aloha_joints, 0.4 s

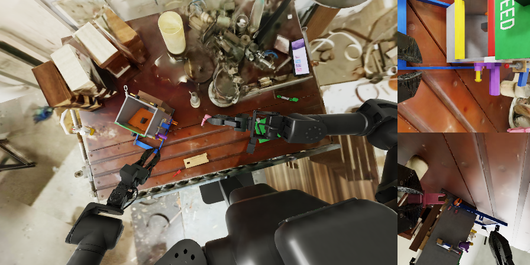R joints -47 -55 84 -132 63 4 20, 340 78 113, 36 83 -42, -21 51 83, 14. L joints -40 121 -93 -130 57 -11 -12, 257 369 54, 52 -44 -73, -64 -77 0, 15. Camera 288 136 700, 1 1 -100, -25 -97 -1
[-0.692, 2.104, -1.627, -2.263, 0.996, -0.196, -0.211, 0.16, -0.825, -0.960, 1.459, -2.296, 1.100, 0.062, 0.343, 0.15]

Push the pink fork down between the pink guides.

[-0.692, 2.104, -1.627, -2.263, 0.996, -0.196, -0.211, 0.16, -0.912, -0.660, 1.475, -2.161, 1.474, -0.096, 0.483, 0.00]
